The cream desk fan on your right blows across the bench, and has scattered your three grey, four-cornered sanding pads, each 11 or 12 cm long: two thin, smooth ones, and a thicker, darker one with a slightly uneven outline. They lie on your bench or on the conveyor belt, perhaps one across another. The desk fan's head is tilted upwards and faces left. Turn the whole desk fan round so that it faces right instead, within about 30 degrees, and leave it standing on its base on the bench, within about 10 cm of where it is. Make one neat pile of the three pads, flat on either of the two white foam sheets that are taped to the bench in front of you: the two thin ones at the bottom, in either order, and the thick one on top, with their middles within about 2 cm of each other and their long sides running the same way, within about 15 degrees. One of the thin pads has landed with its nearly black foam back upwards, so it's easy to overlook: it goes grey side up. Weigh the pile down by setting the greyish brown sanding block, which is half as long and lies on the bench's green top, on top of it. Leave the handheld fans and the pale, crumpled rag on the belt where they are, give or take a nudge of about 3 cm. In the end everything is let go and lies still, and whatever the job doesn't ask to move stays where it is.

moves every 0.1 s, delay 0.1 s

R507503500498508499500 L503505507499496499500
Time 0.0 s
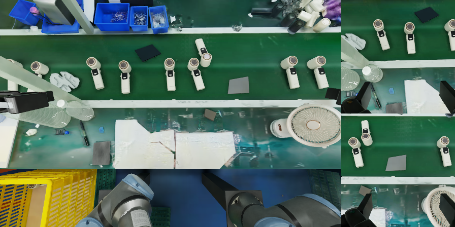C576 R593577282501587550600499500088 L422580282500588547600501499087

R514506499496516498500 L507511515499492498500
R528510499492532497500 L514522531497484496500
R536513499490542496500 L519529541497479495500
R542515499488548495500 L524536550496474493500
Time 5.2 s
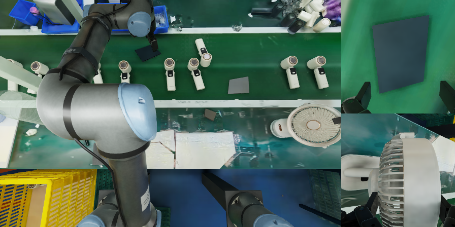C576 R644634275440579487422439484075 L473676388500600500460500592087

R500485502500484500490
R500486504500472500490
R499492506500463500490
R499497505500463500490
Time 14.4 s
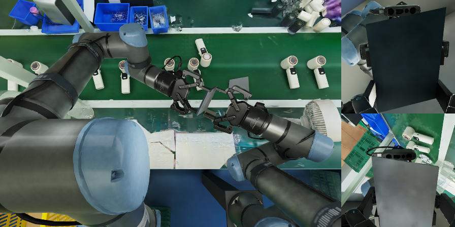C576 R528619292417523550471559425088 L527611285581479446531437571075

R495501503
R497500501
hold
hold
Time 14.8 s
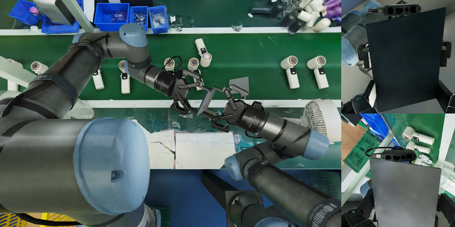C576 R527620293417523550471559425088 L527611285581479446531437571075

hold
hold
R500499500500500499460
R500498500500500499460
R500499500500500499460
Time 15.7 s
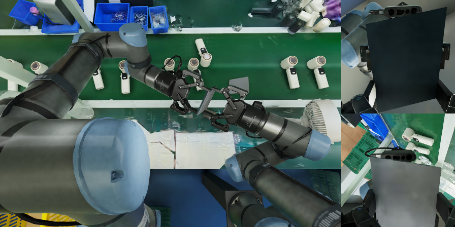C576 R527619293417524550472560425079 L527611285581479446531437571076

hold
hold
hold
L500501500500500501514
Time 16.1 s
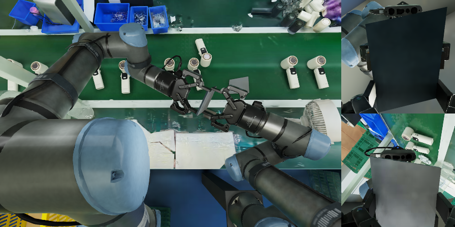C576 R527619293417524550472560425078 L527611285581479446531437571076

L500501501500500501512
L500501501500500500512
L500500501500499500510
R505498498 L493502505
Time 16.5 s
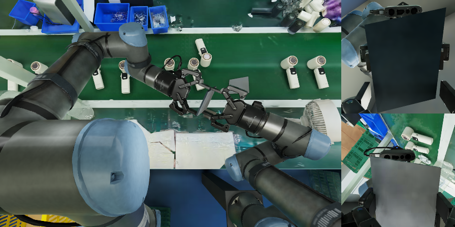C576 R527619293417524550472559425078 L527611285581479446531437571088

R510497495 L486504509
R517504483496501494490 L466512509506501501500
R520513472492501488490 L452521506511501502500
R513523467488502481490 L451529483522501504500
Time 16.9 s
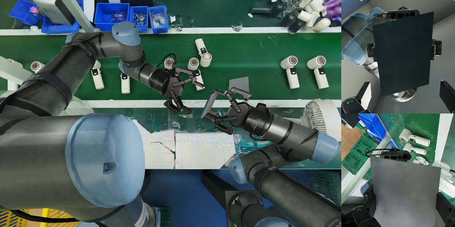C576 R530620289418529549474558423078 L520614288582482445532435569088

R503530470487502479490 L460530461529501506500
R495535472486502477490 L466533447534502509500
R494537472485501476490 L465535450534501511500
R493540470483502475490 L462539457532501515500
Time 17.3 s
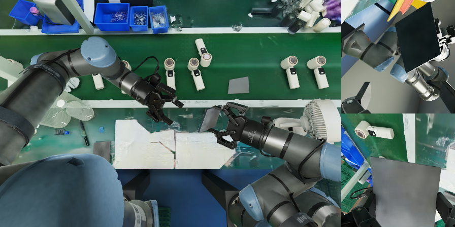C576 R532631278431558543487549414078 L505626275581510442539417541088

R492542469482502473490 L458541463530500518500
R491545467481502471490 L451541471527499522500
R490547465480502469490 L447539475525498523500
R490551463479502468490 L441535481522497525500
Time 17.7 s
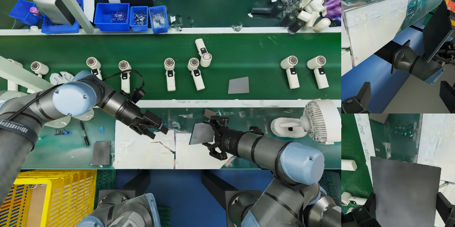C576 R529647266458587527500530404078 L489641261574549453559420509088

R490554464479503468490 L438532484520496526500
R492560470482502474490 L435527487517495526500
R494564476486502479490 L433523488516494526500
R498552488493501489490 L432517489513493525500
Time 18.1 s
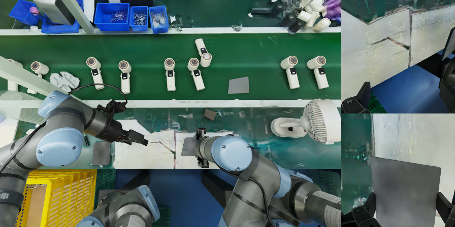C576 R525668253493600504503504400078 L466652255554579473582442495088

R499537495497500495490 L430514488512493525500
R500516500 L430508487509493524500
R501508500 L430506486509492524500
L430504485508491524500
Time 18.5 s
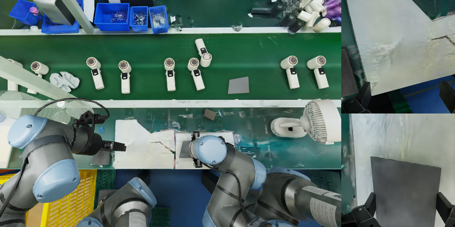C576 R525680251500600500503500400078 L437657250524597491597475497088

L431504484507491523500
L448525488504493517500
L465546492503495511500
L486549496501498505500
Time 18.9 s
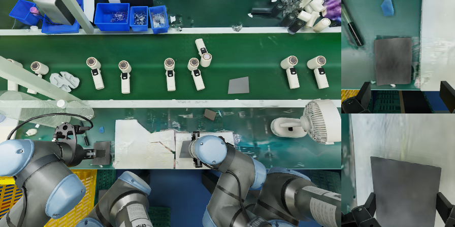C576 R525680251500600500503500400078 L417666246502600499600498506088

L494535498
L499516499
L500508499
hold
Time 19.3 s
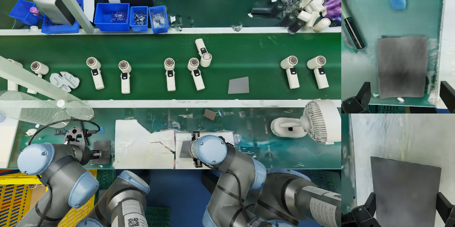C576 R525680251500600500503500400078 L415674246500600500600500506088

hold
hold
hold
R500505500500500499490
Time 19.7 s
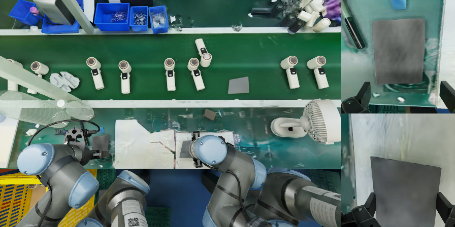C576 R525680251500600500503500400078 L415674246500600500600500506088

R501510499500501498490
R501513500
R500511500
R500507500
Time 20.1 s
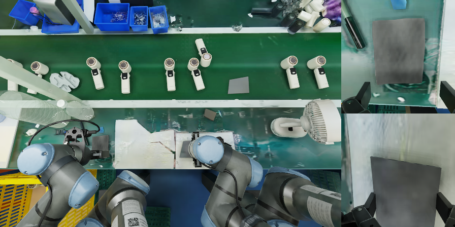C576 R525684251502600500502499400078 L415674246500600500600500506088

R500505500
R500503500500499499514
R500502500500500499510
R500500500500500500510
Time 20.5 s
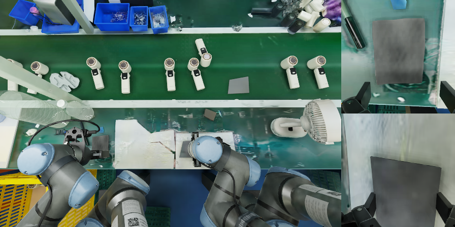C576 R525685251502600499503499400079 L415674246500600500600500506088

R499499500500500500508
hold
hold
hold
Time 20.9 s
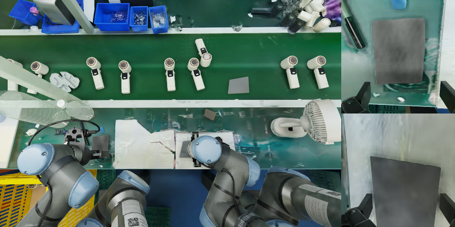C576 R525685251503600499503499400088 L415674246500600500600500506088

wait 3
R500492500
R500484500
R504462508
R509447515
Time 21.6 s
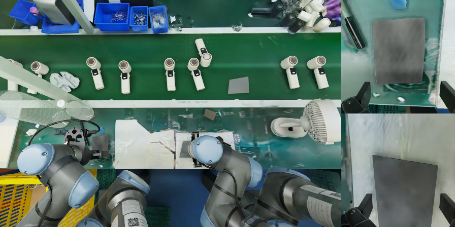C576 R525680251503600499503499400088 L415674246500600500600500506088

R522453536
R533473549
R542492560500500501500
R543497560
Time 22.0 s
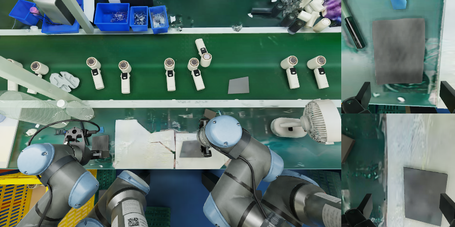C576 R536667267502600500503500400088 L415674246500600500600500506088

R543500561
R542500561
R542501560500499501500
R543501560
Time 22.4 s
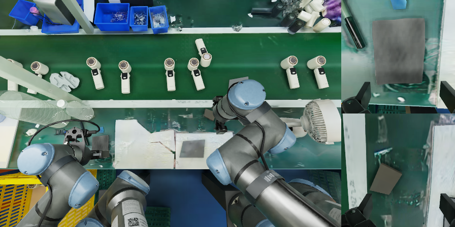C576 R549666287501600500503500400088 L415674246500600500600500506088

R543501560
R542501560
R542502560
R542502560500499501500
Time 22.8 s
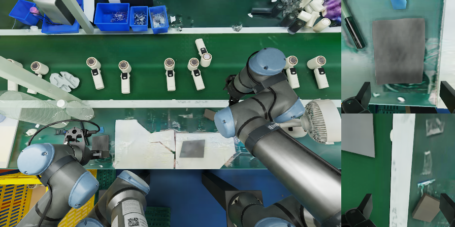C576 R566666312501600500504500400088 L415674246500600500600500506088

R541510558
R540518555
R525526533
R511527514
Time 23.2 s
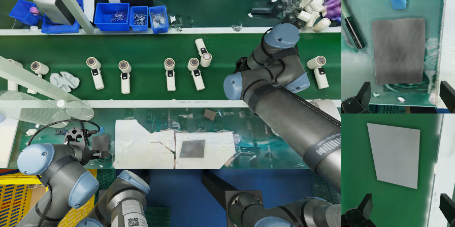C576 R580671332500600500505500400088 L415674246500600500600500506088

R500518499
R500508499
hold
hold
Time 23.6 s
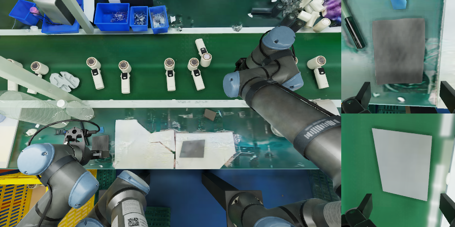C576 R580676332500600500505500400088 L415674246500600500600500506088

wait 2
R501511500
R501521500
R502529500499500500500
R503529500
R503522500
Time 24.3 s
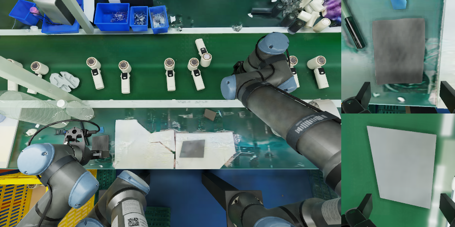C576 R581684332500600499505499400088 L415674246500600500600500506088

R502515500
R501508500
R501506500
R500503500
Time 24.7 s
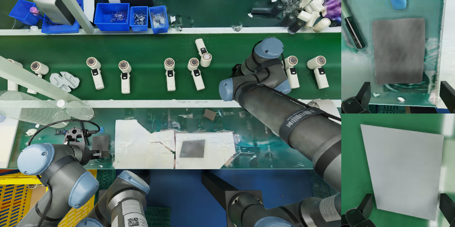C576 R581688332500600499505499400088 L415674246500600500600500506088

hold
hold
hold
R501501500499500500460
R501500500500500500460
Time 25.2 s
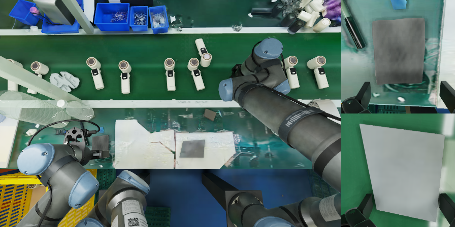C576 R581689332500600499505499400087 L415674246500600500600500506088

R501500501500500500460
R501501499500500500460
R501501499499500500460
R501501499500500500460
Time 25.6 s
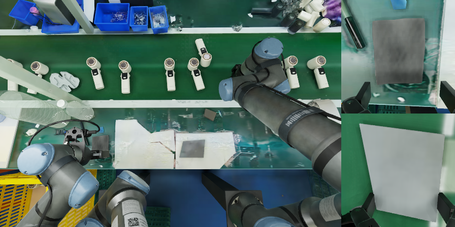C576 R581689332500600499505499400081 L415674246500600500600500506088

R501494499
R501487499
R497463496
R494444493
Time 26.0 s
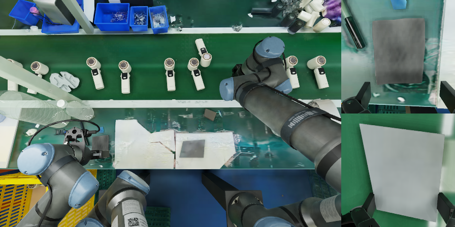C576 R581684331500600499505499400080 L415674246500600500600500506088

R479447475
R467465460500501500490
R457485447
R457491446
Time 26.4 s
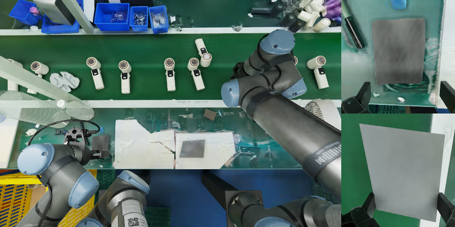C576 R571669319500600498504498400080 L415674246500600500600500506088

R456498445501501500490
R456498446
R456499446
R456498446500501500490
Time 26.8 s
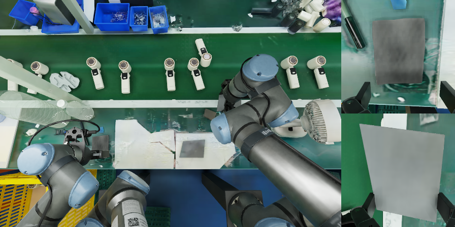C576 R555669298500600499503499400080 L415674246500600500600500506088

R456499445
R456499446
R456499445501501500490
R456499445
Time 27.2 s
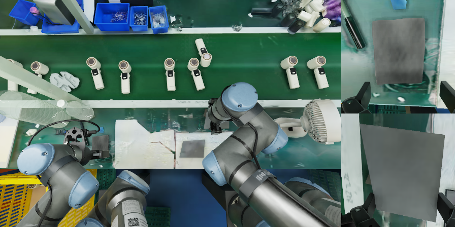C576 R541669281500600499502499400080 L415674246500600500600500506088

R456500445
R456501446
R458509448500501500490
R460517450
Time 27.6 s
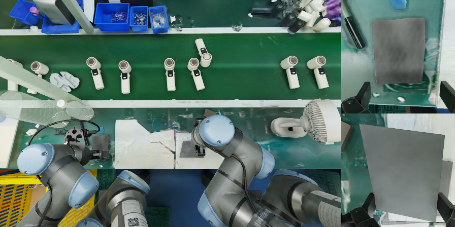C576 R522670258500600499501499400080 L415674246500600500600500506088

R476524469
R490526487
R501517501
R500507500
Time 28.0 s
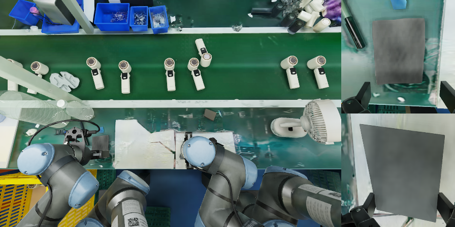C576 R516679250500600499500499400080 L415674246500600500600500506088

hold
hold
R500506500
R499513500501500500490
R499515500
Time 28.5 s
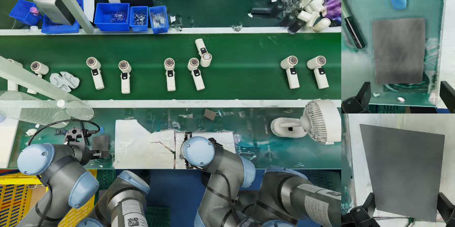C576 R516680250500600500500500400080 L415674246500600500600500506088

R500512500
R500508500
R500506500
R500503501500500500514
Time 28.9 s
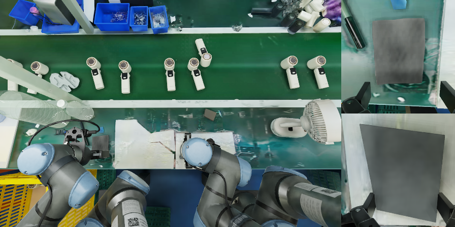C576 R516684250500600500500500400080 L415674246500600500600500506088

R500501500500500500508
R500500500500500500508
R500500500500500500506
hold
